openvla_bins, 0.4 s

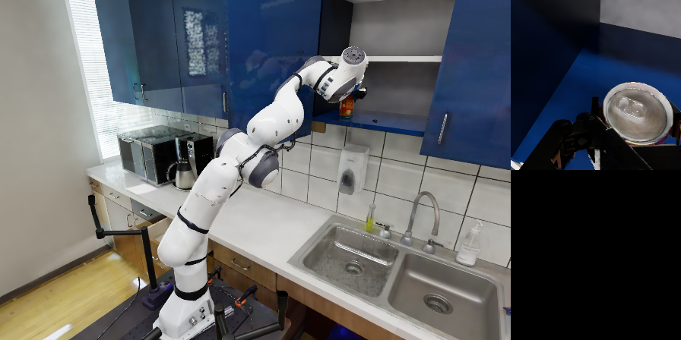R 396 -304 1206, 26 16 95, 96 8 -27, 58. Camera 1080, 0 -93 -37

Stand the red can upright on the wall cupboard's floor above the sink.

128 127 127 128 128 128 254
